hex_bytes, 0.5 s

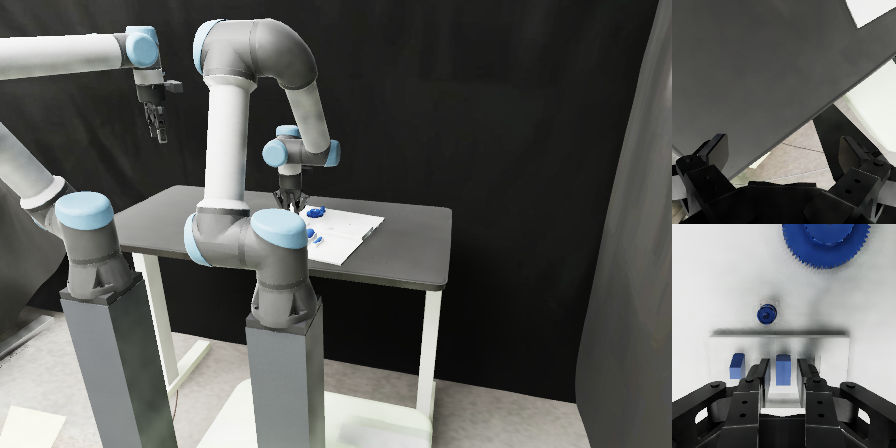R -153 547 1392, 0 100 0, 91 0 -42, 22. L -531 258 1304, -1 100 3, 56 3 -83, 85. Camera 585, 0 38 92, 100 1 0

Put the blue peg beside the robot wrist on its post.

8038036CE800800800462800800800800800800000
